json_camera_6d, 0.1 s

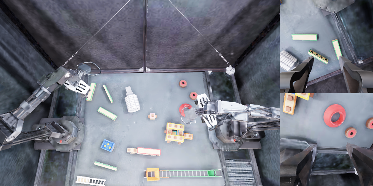R 309 96 893, -3 19 98, -29 -94 18, 55. L -312 2 915, 3 39 92, -88 -43 20, 55. Camera 1056, -2 -40 -92
{"right": {"position": [0.309, 0.096, 0.893], "rotation": [-0.957, 0.278, -0.079, -0.288, -0.941, 0.178], "gripper": 0.055}, "left": {"position": [-0.312, 0.002, 0.915], "rotation": [-0.473, 0.818, -0.328, -0.881, -0.428, 0.204], "gripper": 0.055}}

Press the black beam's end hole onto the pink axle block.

{"right": {"position": [0.303, 0.103, 0.894], "rotation": [-0.931, 0.353, -0.098, -0.364, -0.918, 0.156], "gripper": 0.056}, "left": {"position": [-0.338, -0.005, 0.913], "rotation": [-0.415, 0.835, -0.362, -0.910, -0.377, 0.174], "gripper": 0.056}}
